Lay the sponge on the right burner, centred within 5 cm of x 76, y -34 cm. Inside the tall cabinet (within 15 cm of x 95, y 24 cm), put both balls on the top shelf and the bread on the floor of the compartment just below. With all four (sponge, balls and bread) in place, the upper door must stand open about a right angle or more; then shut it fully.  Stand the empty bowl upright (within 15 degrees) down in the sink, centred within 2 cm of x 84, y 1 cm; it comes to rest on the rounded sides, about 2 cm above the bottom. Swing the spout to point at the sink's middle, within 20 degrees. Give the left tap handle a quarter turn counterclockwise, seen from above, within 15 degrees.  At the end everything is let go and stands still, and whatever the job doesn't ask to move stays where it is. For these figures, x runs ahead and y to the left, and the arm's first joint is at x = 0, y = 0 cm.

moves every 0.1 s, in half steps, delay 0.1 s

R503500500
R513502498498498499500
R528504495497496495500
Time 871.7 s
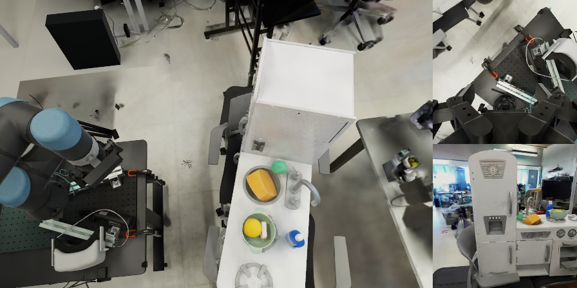C566 R422691317497600503437501422085

R546506492495494490500
R566510490492490488500
R586512489490488484500
R604514489488484480500
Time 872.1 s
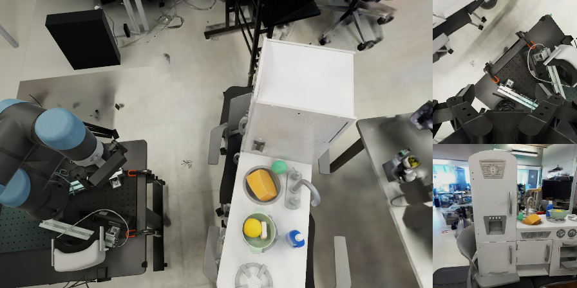C566 R427692316501600501439501421085

R623518492488482477500
R639520495485480474500
R653522499483478470500
R664526505483476467500
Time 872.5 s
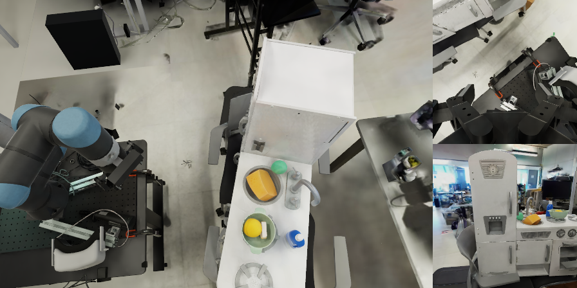C566 R441693315510599496444503417085

R674528514481474463500
R679530524481474460500
R683532535481472460500
R684534546481472458500
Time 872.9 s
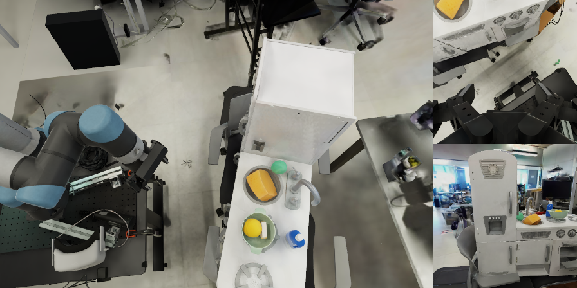C566 R462696316525596491454504411085

R680536556481472458500
R676540568481472455500
R668542580482472453500
R658542589483472452500
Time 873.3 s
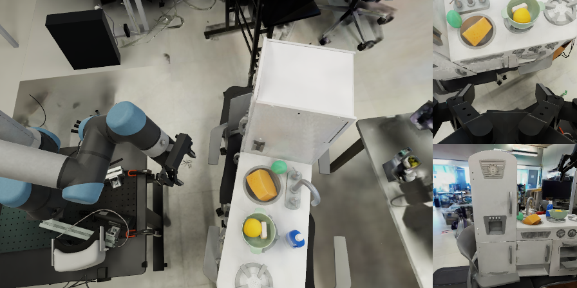C566 R484700322544589487465504406085

R646544600483474452500
R632544607483474452500
R616546614486476451500
R600548617488476453500
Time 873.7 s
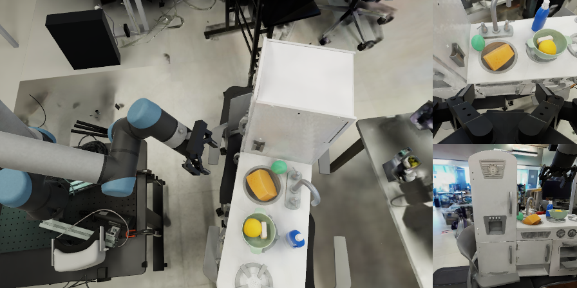C566 R502705333562577487476503403085

R582548620488478453500
R566548620489478454500
R549548618491480455500
R536546615492480457500
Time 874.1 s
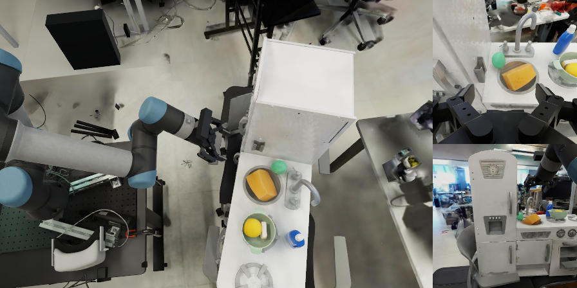C566 R513710347577563490486502401085

R523546609494482461500
R510544603496484462500
R501542595496486465500
R493540586498488469500
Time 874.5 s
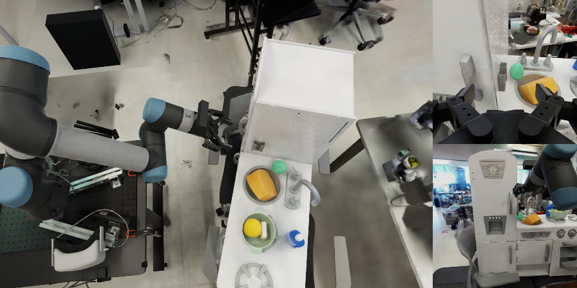C566 R517715360588548495494501400085

R488536576498488472500
R485532566499490476500
R485528555498492480500
R485524542500494484500
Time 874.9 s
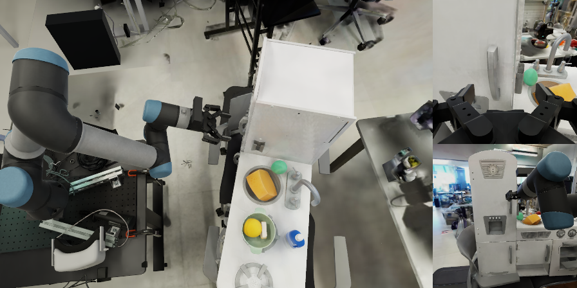C566 R516719370593536499499501400085

R488518529499496489500
R492514519498498493500
R495510512
R496508507
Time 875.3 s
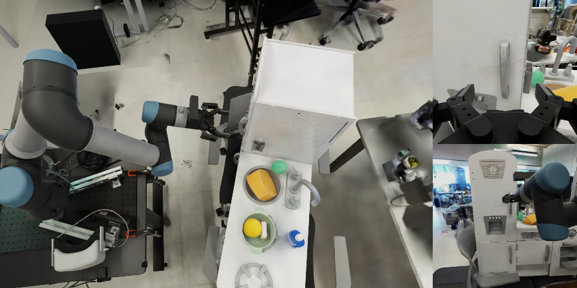C566 R515721374595531501501500400085

R497506503
R497506503
R499506502
R499504502
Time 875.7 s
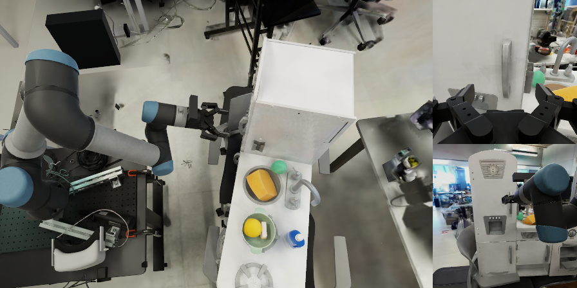C566 R515721374595530501501500400085

hold
hold
hold
hold
R511506499502500501460
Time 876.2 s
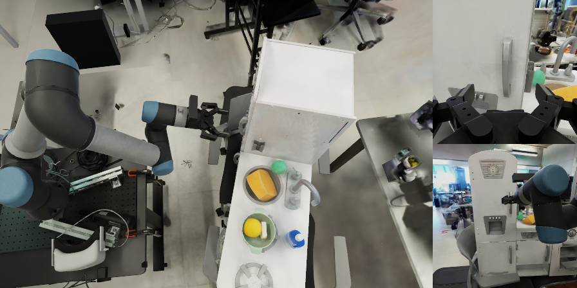C566 R514722374595531501501500400085

R521510500502500501460
R533516499502500501460
R533514499
R535516499500500500460
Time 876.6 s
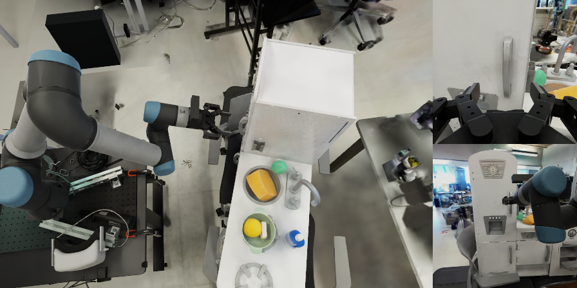C566 R516723375595531501501500400064

R538516498500500500470
R541518498500500500481
R537516497500500500481
R537514497500500500494
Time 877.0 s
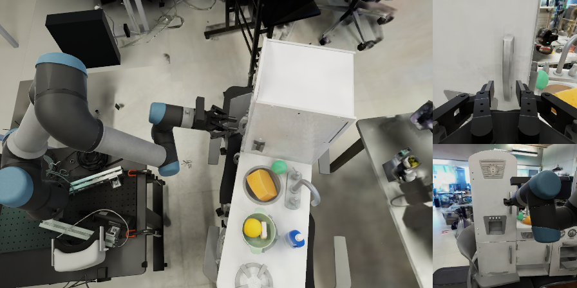C566 R521725375595531501501500400027

R537514497
R534512497
R531510498
R523506498
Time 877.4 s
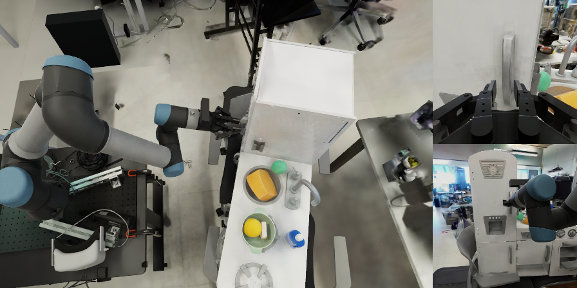C566 R525726375595531501501500400026

R513504498
R507502498
R504500498
hold
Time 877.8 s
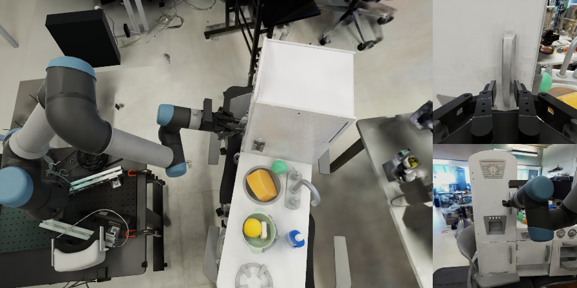C566 R526727375595531501501500400026

hold
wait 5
R493498499
R487496500
R487496500500500500482
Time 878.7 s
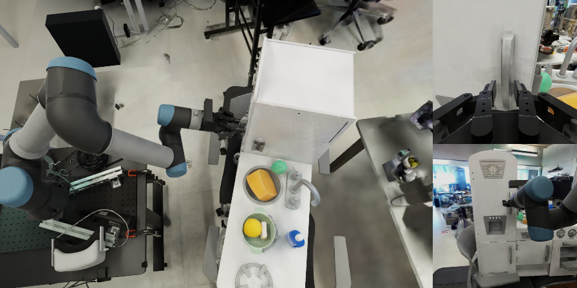C566 R527727374595531501501500400026

R489494501501500498482
R492494501501500498482
R494492500
R495492503501498498494
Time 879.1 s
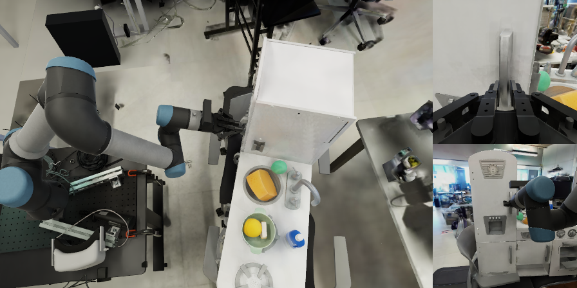C566 R526727374595531501501500400014

R496492502501498498494
R496492502501500498494
R497492503
R497492503
R497492503
R497492503
R492494506500504500490
R484496510500508500490
